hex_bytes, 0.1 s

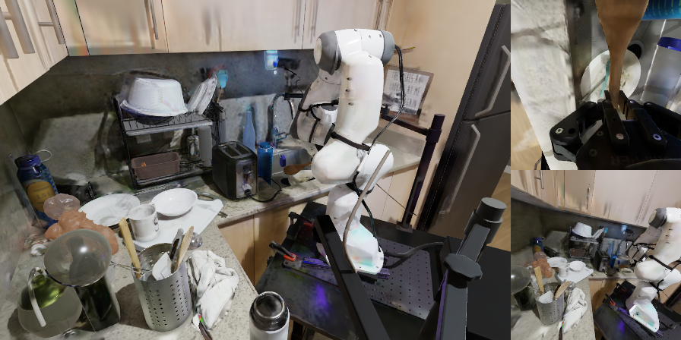R 302 583 1232, -1 92 39, -44 -35 83, 19. Camera 818, 0 46 89, 100 0 0

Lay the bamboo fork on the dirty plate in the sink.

7A37E19548627F08ABFEE
